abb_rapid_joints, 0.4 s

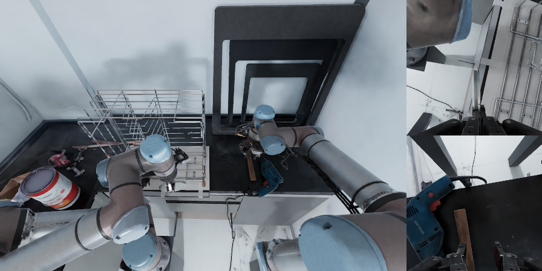R joints 95 -93 114 -110 -90 15, 430 -148 184, 0 0 -100, 17 99 0, 40. L joints 25 -136 125 -81 -82 13, 234 224 278, 15 2 -99, 96 23 15, 3. Camera -78 72 945, 65 3 -76, 3 -100 -2
T_ROB_R: MoveAbsJ [94.7,-92.9,113.7,-110.3,-89.8,15.3], vmax, fine, tool0;
T_ROB_R: g_MoveTo 39.9;
T_ROB_L: MoveAbsJ [25.2,-136.5,125.0,-80.5,-81.5,12.7], vmax, fine, tool0;
T_ROB_L: g_MoveTo 2.8;

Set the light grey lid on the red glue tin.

T_ROB_R: g_MoveTo 39.8;
T_ROB_L: MoveAbsJ [50.8,-135.3,114.7,-71.0,-86.3,32.1], vmax, fine, tool0;
T_ROB_L: g_MoveTo 0.0;
